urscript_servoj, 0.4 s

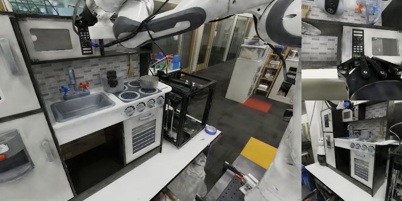R joints 13 16 12 -84 -48 155 49, 772 310 325, 89 10 -44, -11 99 0, 0. Camera 68 538 356, 66 -59 -46, -65 -76 3
servoj([0.2229, 0.2833, 0.2109, -1.4618, -0.8348, 2.7085, 0.8547])
rq_move(255)

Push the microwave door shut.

servoj([0.2285, 0.1793, 0.2048, -1.5888, -0.8587, 2.7314, 0.9055])
rq_move(139)
